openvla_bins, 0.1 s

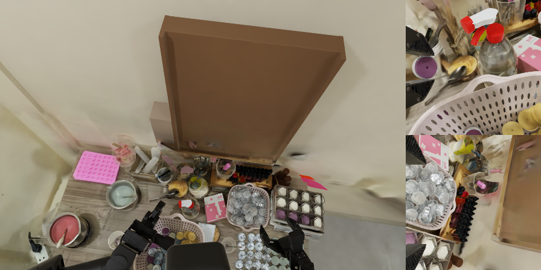R 287 344 1112, -26 -46 85, 96 -24 16, 108. L -185 317 1196, 21 -23 95, -45 84 30, 38. Camera 1375, 2 -47 -88

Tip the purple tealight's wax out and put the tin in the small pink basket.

128 128 128 128 128 128 255 127 123 133 132 117 153 77
